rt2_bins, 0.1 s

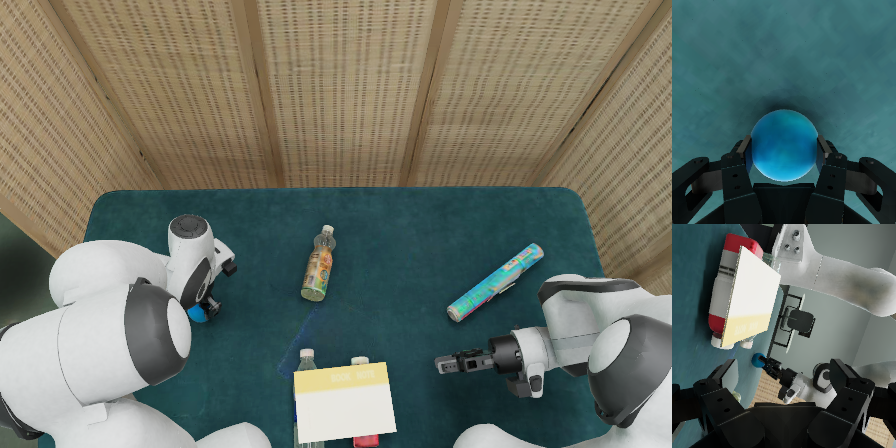R 236 -171 157, -18 97 -16, -30 11 95, 80. L 372 385 43, -18 16 -97, -63 -78 0, 51. Camera 38 29 1158, 46 3 -89, 5 -100 -1

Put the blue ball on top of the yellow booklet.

0 128 128 128 128 128 128 14 128 128 129 129 128 128 222
